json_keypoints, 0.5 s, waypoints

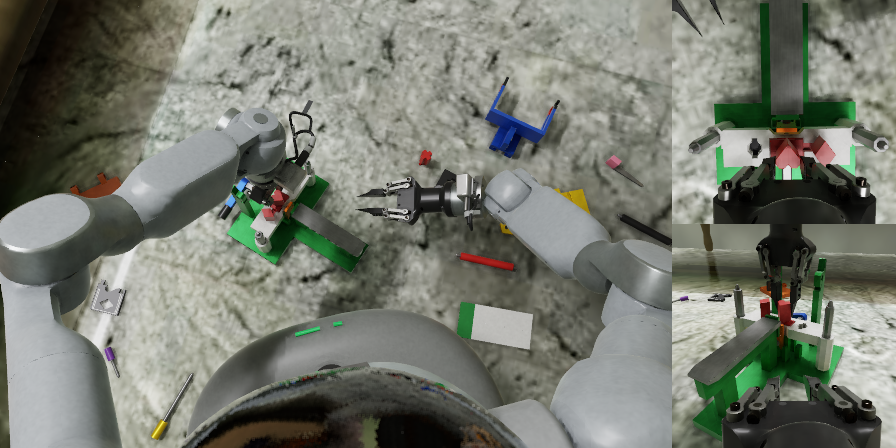R 431 -123 92, 26 87 -41, 96 -28 1, 26. L 477 46 101, 0 -1 -100, -72 70 -1, 25. Camera 115 -5 1261, 24 -5 -97, -20 -98 0
{"right": {"points": [400.0, -227.9, 141.5, 408.6, -116.7, 91.7, 453.0, -129.5, 92.2]}, "left": {"points": [476.4, 47.2, 220.9, 460.7, 61.8, 100.7, 492.8, 30.7, 101.0]}}

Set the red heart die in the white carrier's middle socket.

{"right": {"points": [399.7, -227.7, 141.5, 408.6, -116.6, 91.7, 452.4, -129.2, 92.2]}, "left": {"points": [476.3, 47.1, 219.3, 455.2, 67.1, 99.1, 498.3, 25.3, 99.5]}}
